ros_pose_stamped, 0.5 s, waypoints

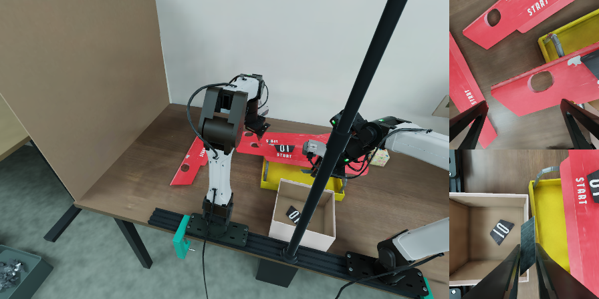R 203 -28 182, 12 43 -89, 99 -6 11, 16. L 356 221 177, 25 -2 -97, -34 -94 -7, 93. Camera -355 126 725, 72 20 -67, 27 -96 0
right_pose: {position: {x: 0.2032, y: -0.0280, z: 0.1824}, orientation: {x: -0.700, y: -0.676, z: -0.200, w: 0.117}}
right_gripper: {position: 0.0159}
left_pose: {position: {x: 0.3558, y: 0.2210, z: 0.1772}, orientation: {x: -0.977, y: 0.174, z: -0.126, w: 0.012}}
left_gripper: {position: 0.0932}

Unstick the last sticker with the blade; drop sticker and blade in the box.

right_pose: {position: {x: 0.1356, y: -0.0272, z: 0.1026}, orientation: {x: -0.676, y: -0.692, z: -0.172, w: 0.185}}
right_gripper: {position: 0.0005}
left_pose: {position: {x: 0.3642, y: 0.1332, z: 0.1970}, orientation: {x: -0.835, y: 0.531, z: -0.118, w: -0.088}}
left_gripper: {position: 0.0936}
